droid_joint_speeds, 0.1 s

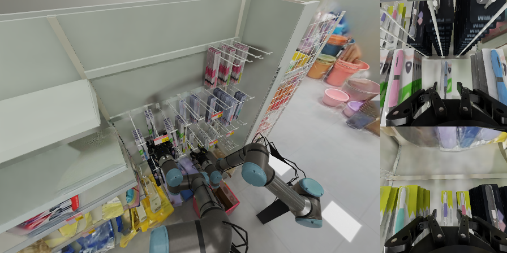R joints 125 -32 97 -232 -127 8, 641 57 675, 98 -5 -17, 5 100 0, 60. L joints 69 -80 124 -213 -73 -3, 659 328 946, 98 -5 -17, 5 100 0, 58. Camera 70 433 1690, 58 -34 -74, -50 -86 0

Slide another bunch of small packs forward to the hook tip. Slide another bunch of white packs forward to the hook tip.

[-0.03, 0.01, -0.06, 0.05, 0.02, -0.01, 0.31, 0.03, 0.08, -0.11, 0.02, -0.03, 0.01, 0.33]
